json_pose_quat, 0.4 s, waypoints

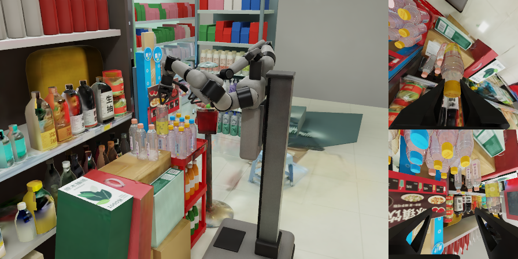R 348 -51 342, 71 44 -54, -52 85 1, 89. L 392 224 398, 21 12 -97, -46 89 1, 30. Camera -345 1682 846, 34 -88 -34, -93 -36 0
{"right": {"position": [0.348, -0.051, 0.342], "rotation": [0.460, -0.236, 0.846, 0.134], "gripper": 0.089}, "left": {"position": [0.392, 0.224, 0.398], "rotation": [0.118, -0.237, 0.964, 0.033], "gripper": 0.030}}

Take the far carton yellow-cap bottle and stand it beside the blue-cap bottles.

{"right": {"position": [0.351, -0.046, 0.344], "rotation": [0.465, -0.241, 0.842, 0.129], "gripper": 0.090}, "left": {"position": [0.394, 0.104, 0.411], "rotation": [0.128, -0.023, 0.992, 0.005], "gripper": 0.018}}
